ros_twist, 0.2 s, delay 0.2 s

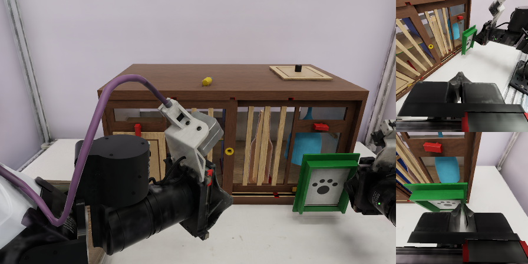R 323 -298 108, 100 2 -10, 2 -100 2, 6. L 200 -29 165, 66 -75 -9, -75 -66 -1, 0. Camera -145 6 425, 92 2 -40, 2 -100 0

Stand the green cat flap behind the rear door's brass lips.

right_twist: {linear: {x: -0.007, y: 0.000, z: -0.024}, angular: {x: -0.01, y: 0.10, z: 0.00}}
right_gripper: {position: 0.000}
left_twist: {linear: {x: 0.000, y: 0.000, z: 0.000}, angular: {x: 0.00, y: 0.00, z: 0.00}}
left_gripper: {position: 0.000}
